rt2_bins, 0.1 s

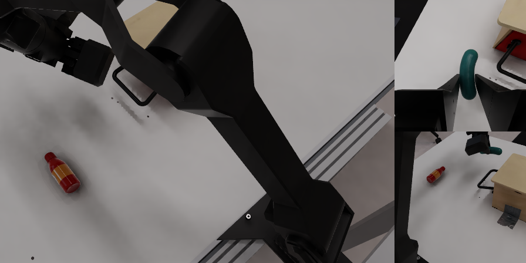R 474 80 90, 29 -34 -89, -89 -44 -12, 20. Camera 32 179 556, 36 -31 -88, -67 -75 -1

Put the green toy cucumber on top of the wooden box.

0 122 120 140 127 128 151 234
